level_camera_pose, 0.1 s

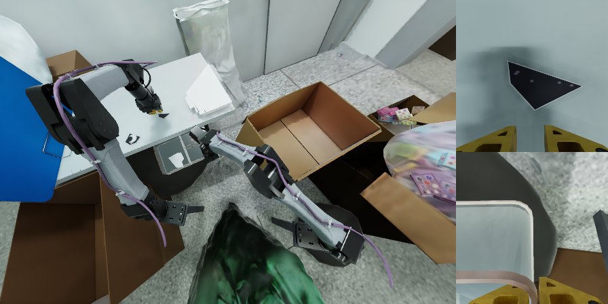R -146 652 264, -24 96 12, 40 21 -89, 2. L -398 500 455, -10 98 19, 92 2 38, 13. Camera 559, -6 92 40, 100 6 0
R463663316476596512540521411002 L401625364490598519592502538013

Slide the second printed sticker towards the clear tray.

R463663316476596512540521411000 L399626369498598520600501505013
